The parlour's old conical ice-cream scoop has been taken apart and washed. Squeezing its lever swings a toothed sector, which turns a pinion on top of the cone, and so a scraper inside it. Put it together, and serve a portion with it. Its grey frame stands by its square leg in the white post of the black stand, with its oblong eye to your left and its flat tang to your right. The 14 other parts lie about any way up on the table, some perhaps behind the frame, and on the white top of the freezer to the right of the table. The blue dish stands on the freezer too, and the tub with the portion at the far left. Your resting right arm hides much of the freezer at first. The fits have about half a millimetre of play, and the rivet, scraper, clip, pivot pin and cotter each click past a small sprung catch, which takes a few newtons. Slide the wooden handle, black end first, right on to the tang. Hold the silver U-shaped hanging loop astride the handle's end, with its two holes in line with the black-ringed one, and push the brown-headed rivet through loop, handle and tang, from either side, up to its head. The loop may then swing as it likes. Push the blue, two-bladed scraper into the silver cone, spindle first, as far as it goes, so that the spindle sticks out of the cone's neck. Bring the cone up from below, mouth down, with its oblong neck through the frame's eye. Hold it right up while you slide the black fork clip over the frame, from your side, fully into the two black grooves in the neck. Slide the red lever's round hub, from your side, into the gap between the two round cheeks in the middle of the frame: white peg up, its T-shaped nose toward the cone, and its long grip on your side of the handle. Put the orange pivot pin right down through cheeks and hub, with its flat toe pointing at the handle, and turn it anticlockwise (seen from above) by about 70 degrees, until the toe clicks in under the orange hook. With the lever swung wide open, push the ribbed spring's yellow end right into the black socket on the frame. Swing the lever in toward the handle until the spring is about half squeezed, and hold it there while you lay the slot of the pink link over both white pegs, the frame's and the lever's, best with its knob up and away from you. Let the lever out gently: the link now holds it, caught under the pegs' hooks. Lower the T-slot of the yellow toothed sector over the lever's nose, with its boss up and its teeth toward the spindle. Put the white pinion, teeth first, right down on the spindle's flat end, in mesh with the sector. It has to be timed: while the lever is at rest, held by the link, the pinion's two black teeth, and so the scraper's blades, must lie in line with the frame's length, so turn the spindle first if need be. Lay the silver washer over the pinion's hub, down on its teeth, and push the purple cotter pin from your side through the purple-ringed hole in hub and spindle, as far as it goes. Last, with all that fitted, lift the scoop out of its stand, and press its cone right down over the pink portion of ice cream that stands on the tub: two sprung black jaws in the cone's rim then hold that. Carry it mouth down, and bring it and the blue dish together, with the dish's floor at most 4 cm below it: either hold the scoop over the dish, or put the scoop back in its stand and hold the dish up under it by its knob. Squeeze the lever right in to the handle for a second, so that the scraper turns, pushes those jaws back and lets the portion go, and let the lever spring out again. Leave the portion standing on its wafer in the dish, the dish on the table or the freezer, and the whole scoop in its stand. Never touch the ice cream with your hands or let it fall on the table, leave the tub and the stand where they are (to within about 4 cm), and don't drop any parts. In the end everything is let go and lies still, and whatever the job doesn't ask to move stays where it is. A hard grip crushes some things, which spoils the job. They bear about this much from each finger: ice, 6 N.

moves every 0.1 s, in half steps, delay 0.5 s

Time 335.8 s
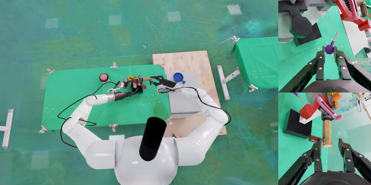C572 R525793376427548548496426568039e612717281 L487809351568564535573435477021e400724268

R487510488 L470472506483472481490
R489510487 L473474507483472481490
R489510487 L475478509481474481490
R487510488 L476480511483474481490
R487510488 L481484511483476483490
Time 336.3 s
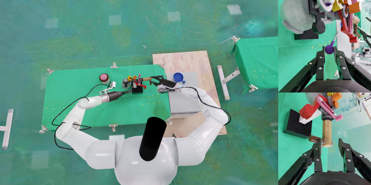C572 R525793376427548548496426568039e612717281 L479800352569558542562422506021e394721261

R489510487 L486490509484480484490
R487510488 L491490510489484487490
R487510488 L493494509489484487490
R489510487 L491496512488482485490
R489510487 L492494513490484489490
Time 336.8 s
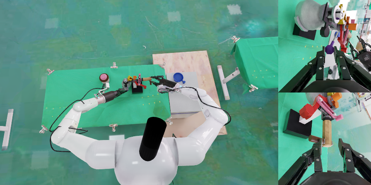C572 R525793376427548548496426568039e612717281 L473795353568554549543416533021e391718256

R487510488 L496498508494490494490
R487510488 L499496504
R489510487 L500498500
R487510488
R487510488
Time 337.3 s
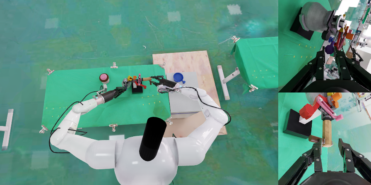C572 R525793376427548548496426568039e612717281 L471794356567552553527416548021e390718254

R489510487
R489510487
R487510488
R487510488
R489510487
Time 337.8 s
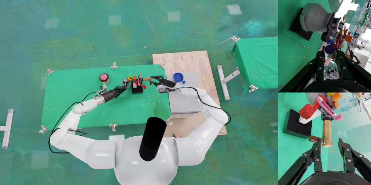C572 R525793376427548548496426568039e611718281 L471793356566552554526416548021e390718253

R489510487
R487510488
R487510488
R479518495
R470524500
R467524497498494501500
R466528493498494501500
R464528489498494501500
R465532485497494499500
R467534478496492499500
R466536476496492499500
R463538475495492498500
R463540475495494498500
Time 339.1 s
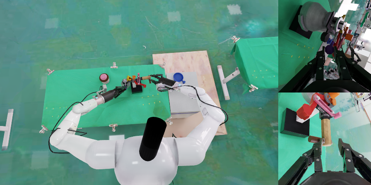C572 R522793381427547549497425566038e608719283 L471793356566552554526416548021e390718253

R468538469497492497463
R500500500500500500463
R500500500500500500475
R499502498502498499495
R499506498
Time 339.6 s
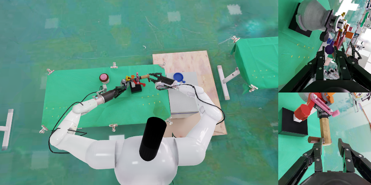C572 R521793383426545550499425566038e605721285 L471793356566552554526416548021e390718253

R496500499
hold
hold
R497498499500500500536
R498498501500500500536
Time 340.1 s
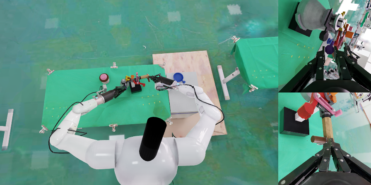C572 R520795382426546549497425566000e605721286 L471793356566552554526416548021e390718253

R500500500500500500528
R501508496499500498510
R499510492
R499510492
R499510492
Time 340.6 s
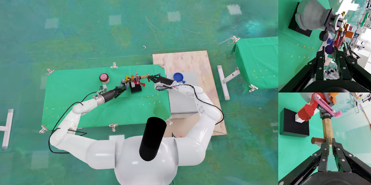C572 R520794383426545549498425566026e605721286 L471793356566552554526416548021e390718253

R499510492
R500508494
R500508494
R499508492
R499508492
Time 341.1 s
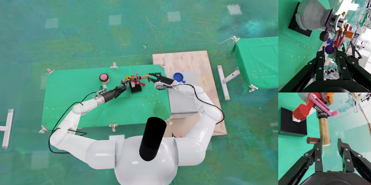C572 R520793384426545550498424566035e605721286 L471793356566552554526416548021e390718253

R500510494
R500508494
R499508492
R499508492
R500508494
R500508494
R498508494
R498508494
R499508492
R494490489490500497500 L497500499501496497490
R490472484482504496500 L497500497502490495490
R469474479490500491500 L497500497502488495490
R459482485498498488500 L496498499502490495490
R462486494502500489500 L496498499501492496490
R473482501504500492500 L498498501501494497490
R486496507506500492500
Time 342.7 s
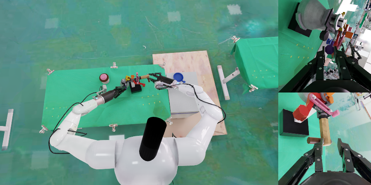C572 R519792381427550547499431572035e607717287 L471794356565550556523416549021e390719251

R493506515507500491500
R489506512506498494500
R491502512505500496500
R493500511505502496500
R493500511504500494500
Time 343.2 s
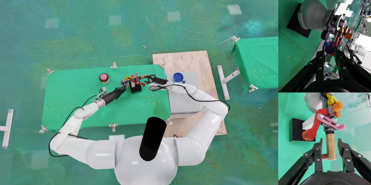C572 R511793377432558545491432573036e609707291 L471794356563548561518415549021e390720247

R491500512504500494500
R492498513505500496500
R493494509
R496488508
R499488509
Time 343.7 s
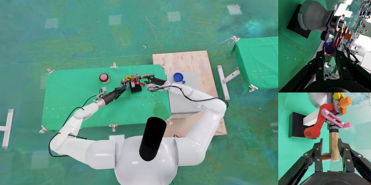C572 R510797377436561546485431571036e607706294 L470793356563548561518415549021e390720247

R497488510
R497488510
R499488509
R498490507
R499492504
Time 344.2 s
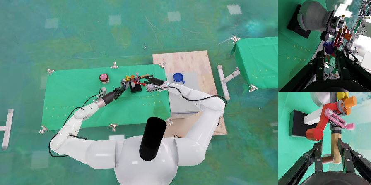C572 R509798377437562547483430570036e605704296 L470793356563548561518414549021e390720247

R499494503
hold
hold
hold
hold
R497498510
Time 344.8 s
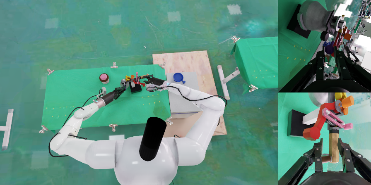C572 R509797378437561547484430569036e605704296 L470793356563548561518414549021e390720247

R493494517502502499500
R487500517
R484510510
R487514505
R487508500
R490508501
R491510505
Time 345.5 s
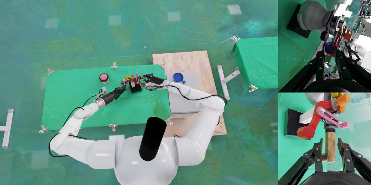C572 R508796381437561549485429569036e604704297 L470793356563548561518414549021e390720247

R490508501
R489508500
R491510503
R492508503500500500465
R493504498500500500465
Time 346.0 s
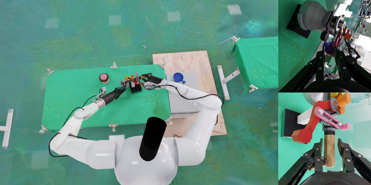C572 R506798383438561549485429569036e601706298 L470793356563548561518414549021e390720247

R497502499500500500476
R496500499500498500476
R495500498500498500476
R495500498
hold
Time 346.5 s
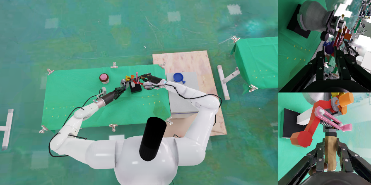C572 R505800384438561549485429569026e600707299 L470793356563548561518414549021e390720247

hold
hold
hold
hold
hold
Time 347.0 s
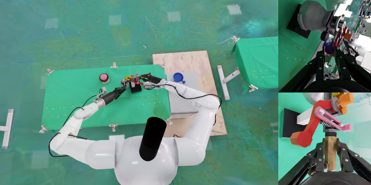C572 R505800384438561549484429569026e599707299 L470793356563548561518414549021e390720247

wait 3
L499500504499498498490
L499498509
L497500510498498501490
L495500510
L496502506
L495502504
L496504501
L496504501
L494504502498498501490
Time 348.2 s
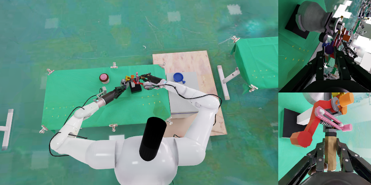C572 R505800384438561549484429569026e599707299 L471793358563548561517415549021e390720248

L495504504
L498502505
L496502506
L496504506
L496504508
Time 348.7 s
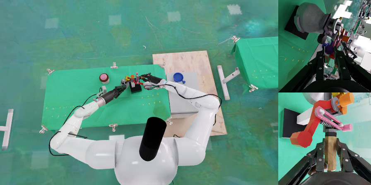C572 R505800384438561549484429569026e599707299 L470793359562548562516415550021e390720249

L496504508
L496504508
L498504505
L498502507
L499502504
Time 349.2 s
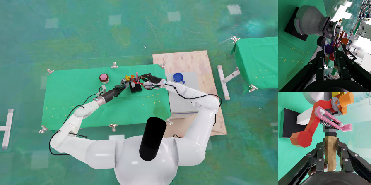C572 R505800384438561549484429569026e599707299 L470793360562548562516415550021e390720250

hold
hold
hold
hold
hold
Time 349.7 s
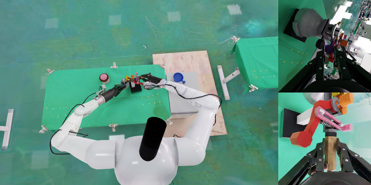C572 R505800384438561549484429569026e599707299 L469793362562548562517415550021e391720251

L497502503
L496500508497502499490
L497500510
L498500511
L499500509
L498500507
L500500506
L499500509
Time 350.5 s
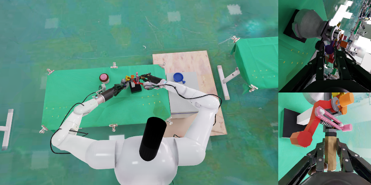C572 R505800384438561549484429569026e599707299 L469793364563549561517415551021e391720253

L498500505
L499502503
L499502503
L498500505
L498500505
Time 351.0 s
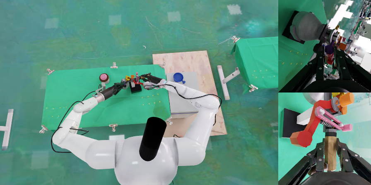C572 R505800384438561549484429569026e599707299 L469793365563549560517416551021e392720255

hold
L499502503
L499502503
L498500505
L498500505
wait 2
L499502503
R497500499500500500514 L499502503500500500514
R497500499500500500514 L497500503500500500510
R497500499500500500511 L497500503500500500507
R507502502
R507500502
R505500502
hold
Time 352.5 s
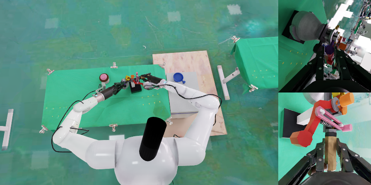C572 R504800383437561548484429569035e599707299 L468793366563549560516416551029e392721256

hold
hold
hold
hold
R506496498 L494496496
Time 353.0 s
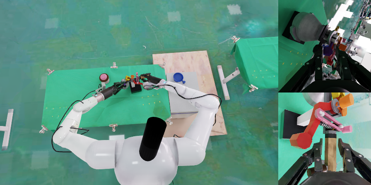C572 R504800383437561549484429569038e600707299 L468793366563549560517416551030e392720255

R511492494 L488492489
R516486490 L478484480
R517482488 L473480471
R523478486 L480484479507510513500
R525476487 L492490488512522523500
R526478489490504508500 L500488494516526526500
R523482492481508517500 L500494494516524526500
R529476487475512524500 L505494496516526526500
R534472477473514525500 L510490499517528524500
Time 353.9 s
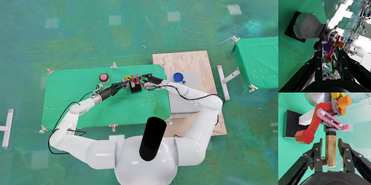C572 R507796380437561548485429569038e603704297 L463790362563550559520415549030e389717253

R542468470475516526500 L511490502517528524500
R549468464475516526500 L514494504515526524500
R551480452473514525500 L519490506517526524500
R547484447473514525500 L522490507519528523500
R525492463484508514500 L515496501511518513500
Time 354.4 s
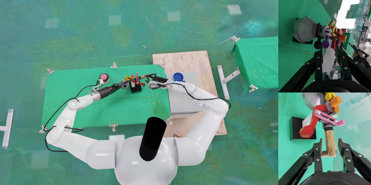C572 R514790377432559543499440580038e610704291 L464786361564556552549417527030e388712258

R509516465487506511500 L512496504508514512500
R496532453482506515500 L513498506510516518500
R498540446481506513500 L516492509512516515500
R484544466488506508500 L517496507511518513500
R469552479490504508500 L515498507512518515500
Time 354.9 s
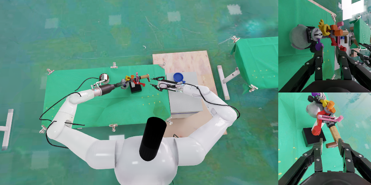C572 R525786366426554540519460590038e618705281 L468784363564561547567426504030e389709265

R460560478490502508500 L514496510512516515500
R472534487494500506500 L510498503507512508500
R467534497497502503500 L512500504507512508500
R461544510499504503500 L512500509511514513500
R452560502 L517496511514518516500
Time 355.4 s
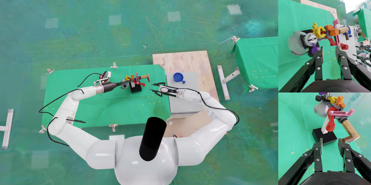C572 R522796357423552537527473593038e617711278 L471782366562565544576436487030e391708270

R466536501 L512498504508510510500
R464530511499502503500 L512500504507510508500
R459538527501506502500 L512502509511516513500
R451548528501506502500 L515500512512518515500
R462528513 L509500507508510510500
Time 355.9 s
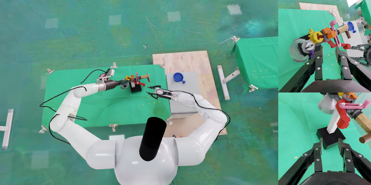C572 R515809357423551537529476593038e610721279 L474782368560567543580447471030e393707275

R464522523505502502500 L508502506508510510500
R467526537506504500500 L508504506508512512500
R461528533504504501500 L511500507508512512500
R463518526505502502500 L508502506508510510500
R476512517 L507502502506508506500
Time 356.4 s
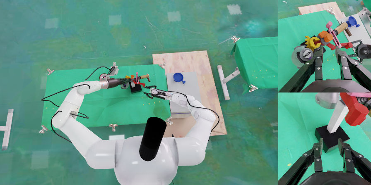C572 R507819361424551540532477592038e599730282 L477781370559569542580457458030e396706279

R480500505 L510504505510516511500
R489496500 L515506512516522520500
R496496501 L510504511511514513500
R497496503 L508506506511514513500
R497496503 L508508506512516515500
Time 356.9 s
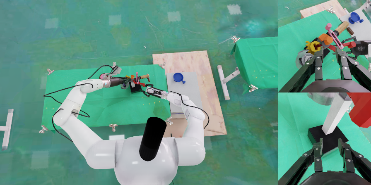C572 R502825369426550545535472589038e588736285 L478781372556571542580467449030e398705282

R496496501 L511506507512516515500
R496496501 L511508507512516515500
L510512505512518515500
L510512505512518515500
L505508502508510510500
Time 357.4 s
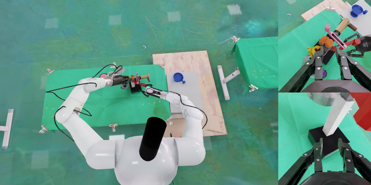C572 R501825369425550544535472590038e586737285 L480783374552574542574485434030e400704285

L503504501
hold
hold
hold
hold
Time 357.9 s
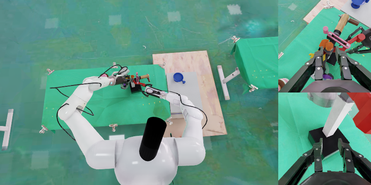C572 R500825369425549544535472590038e586737286 L482785376549576542565500424030e403704288

L505510502
L509516507498502501500
L508516506
L508514504500502500500
L506510504
L505510502
L508510506
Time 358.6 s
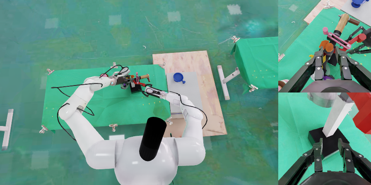C572 R500825369425549544535472590038e586737286 L483786377549576542565501424030e404704289

L508512506
L503508503500502500470
L500504500500502500470
L499502498497498499482
L499502498498498501482
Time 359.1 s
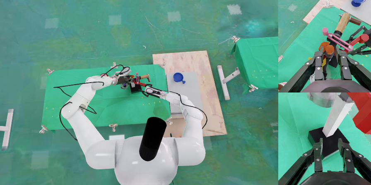C572 R500825369425549544535472590038e586737286 L485788378549576542564501423030e406706291

L499502498500500500482
hold
hold
hold
hold
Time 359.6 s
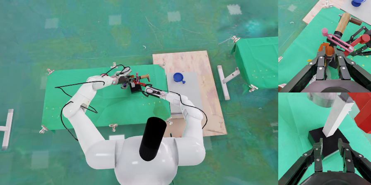C572 R500825369425549544535472590038e586737286 L486789379549576541564500423020e407706291

hold
L500492500
L500484500
L500470500
L501458502
L502444506
L506442511
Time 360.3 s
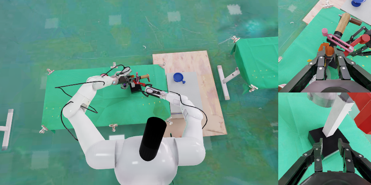C572 R500825369425549544535472590038e586737286 L486789378550576541564500423019e407706291

L506442511
L506442511
L506458511
L506476511
L505486507
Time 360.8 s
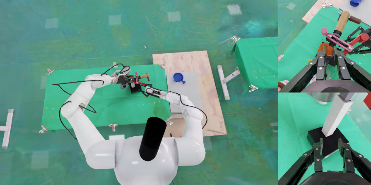C572 R500825369425549544535472590038e586737286 L485783377549578540564500423019e406703292

L505486509
L503488508
L502492506
L501496504
L501496502
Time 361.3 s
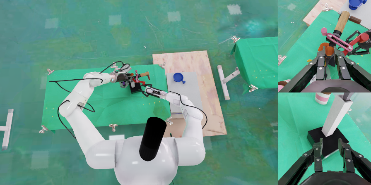C572 R500825369425549544535472590038e586737286 L485777377549577540564500423019e405699293

hold
hold
hold
hold
hold
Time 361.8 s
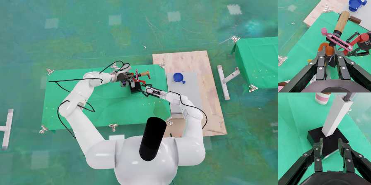C572 R500825369425549544535472590038e586737286 L485776378549577541564500423019e405699293

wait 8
L483494517494486496490
L465486534491472493490
L448492544494470496490
L441502542496474501490
L432510543497476503490
L436510540498478505490
L437514537498478505490
L439514537500480506490
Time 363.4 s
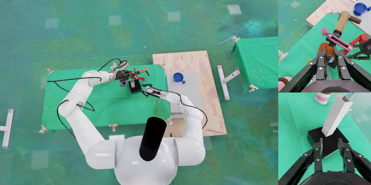C572 R500825369425549544535472590038e586737286 L480773383546576545574495433019e405698293

L463512522499488504490
L462512520499488503490
L451514528499482503490
L432518537500478506490
L461514520499488504490
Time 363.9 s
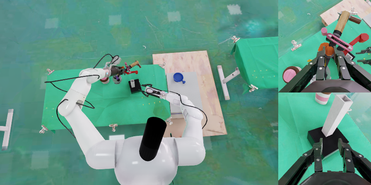C572 R500825369425549544535472590038e586737286 L463775394533579552587496450019e406697294

L464512519501488504490
L451516528501482504490
L433522532502480506490
L459518517499488503490
L464518517499486503490
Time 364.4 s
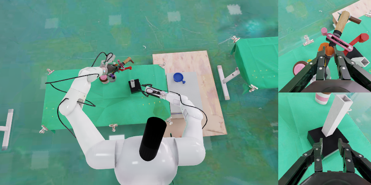C572 R500825369425549544535472590038e586737286 L451778400524580556593499462019e407697295

L452520526501480502490
L435524532501478504490
L459520515501486504490
L469518513501486502490
L466520518500484500490
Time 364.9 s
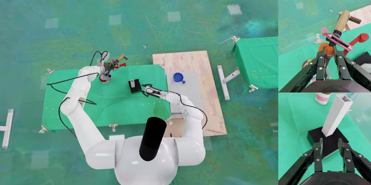C572 R500825369425549544535472590038e586737286 L440781406514579559597500476020e408698296

L457522517501482502490
L468520511500486500490
L482514509500492500490
L483514506498490501490
L489516506497488499490
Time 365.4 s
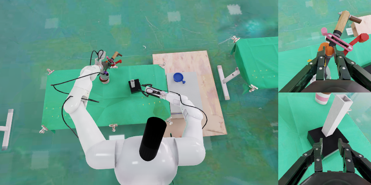C572 R500825369425549544535472590038e586737286 L428785412504579562600502492020e412700297

L491514505497490499490
L489512506497490499490
L487510507499490498490
L492508507499492498490
L491510503497492499490
